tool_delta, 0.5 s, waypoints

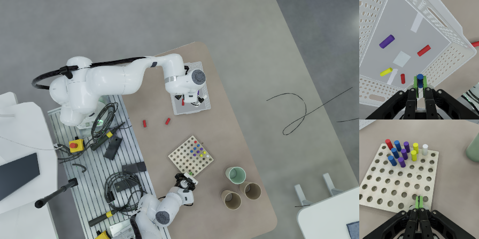R 59 1408 -119, 40 76 51, 79 0 -62, 0. L 9 1347 343, -21 98 5, -63 -10 -77, 12. Camera 1437, 0 99 14, 100 0 0

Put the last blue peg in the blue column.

R497500500500499500500 L533549468481528503488
